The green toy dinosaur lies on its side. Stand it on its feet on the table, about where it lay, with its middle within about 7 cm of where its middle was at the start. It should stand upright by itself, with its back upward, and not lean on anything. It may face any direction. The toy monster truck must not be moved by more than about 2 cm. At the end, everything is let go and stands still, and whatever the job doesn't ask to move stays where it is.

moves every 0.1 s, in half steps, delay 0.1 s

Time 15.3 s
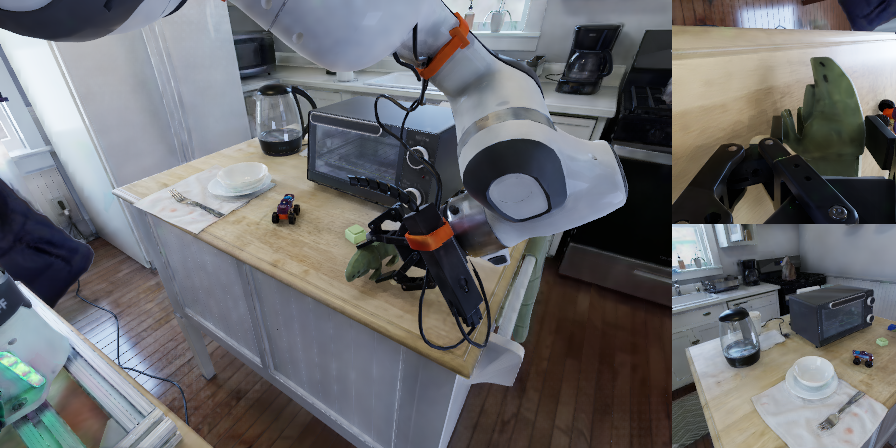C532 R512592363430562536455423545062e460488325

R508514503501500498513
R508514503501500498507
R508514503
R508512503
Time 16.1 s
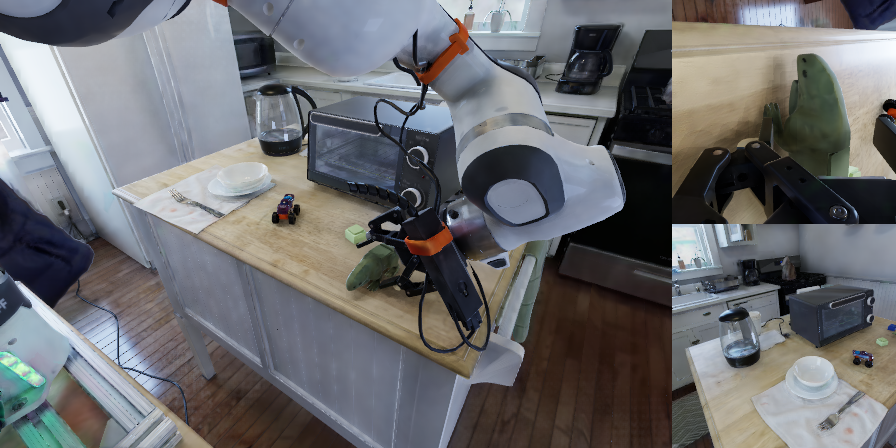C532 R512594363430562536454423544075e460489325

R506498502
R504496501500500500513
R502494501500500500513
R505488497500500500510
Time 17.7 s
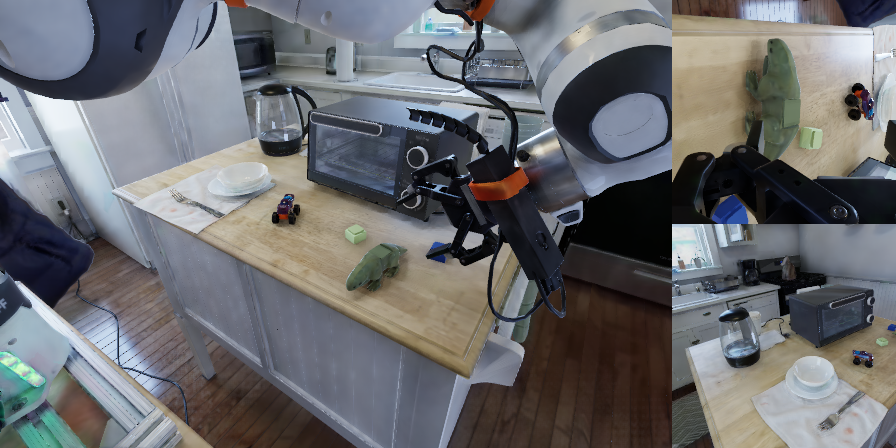C532 R527573358432563537452423543088e463496322

R499500491496502505500
R497498490494502504500
R496494492494502504500
R496494492
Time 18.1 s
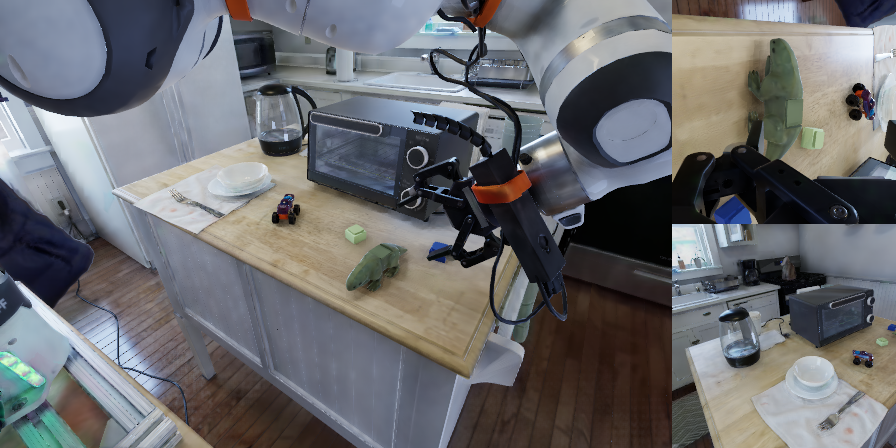C532 R527573357431563536453423543088e464498322

R498496493
R498500493
R499502496
hold
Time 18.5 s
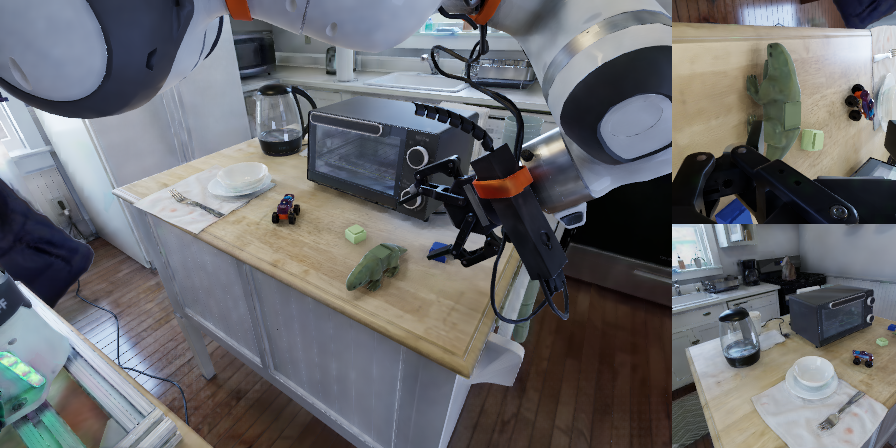C532 R527572357431563536454423545088e464499322

hold
hold
hold
hold
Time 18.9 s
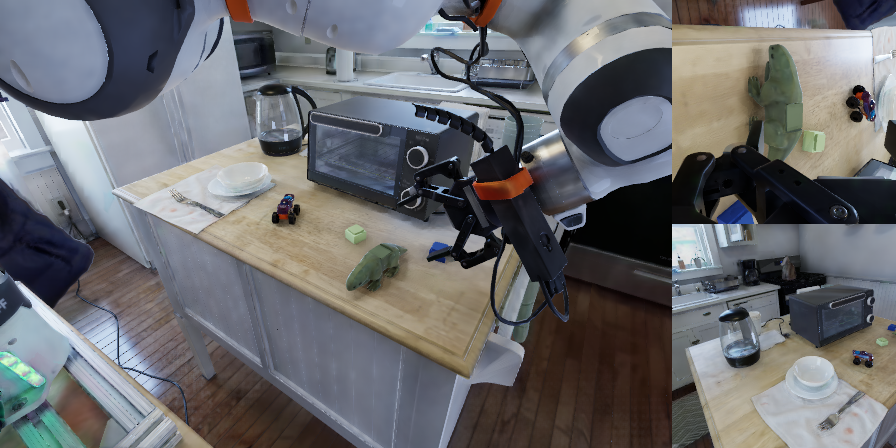C532 R527573356431563535454423545088e464499322

hold
hold
hold
hold
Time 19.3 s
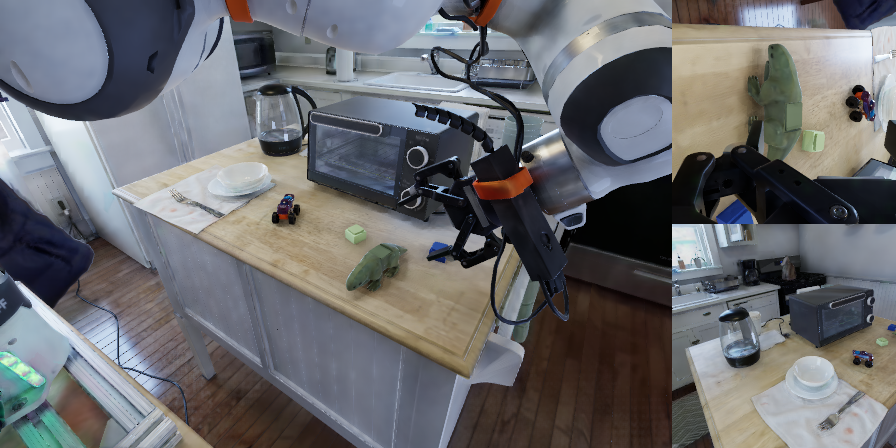C532 R527573357431563536454423545088e464499322

hold
hold
hold
hold
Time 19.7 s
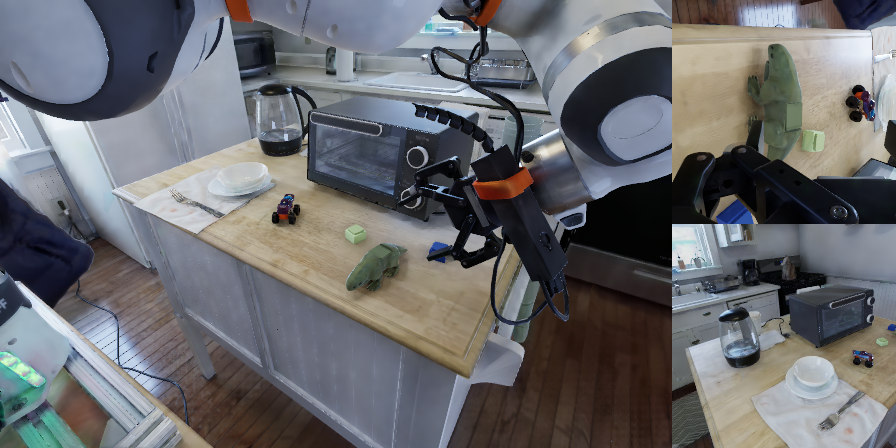C532 R527573357431563536454423545088e464499322

hold
hold
hold
hold
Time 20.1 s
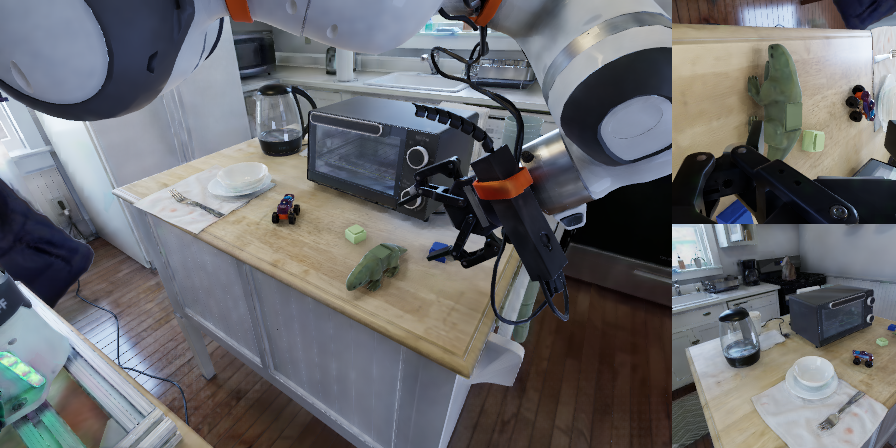C532 R527573357431563536454423545088e464499322

done
